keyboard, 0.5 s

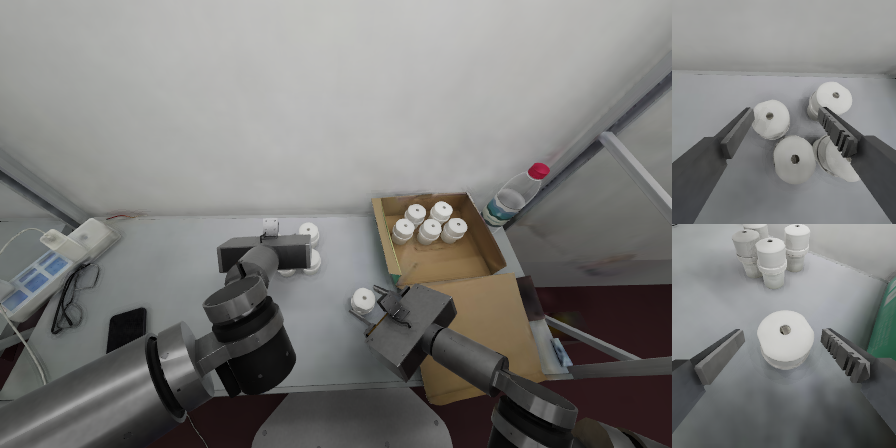R 83 523 146, -54 64 54, 72 1 70, 67. L -106 490 273, -4 74 67, 100 -1 6, 59. Camera 584, 3 84 54, 100 -4 0

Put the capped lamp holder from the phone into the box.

R> x1 L> d48 f5 w22 e31
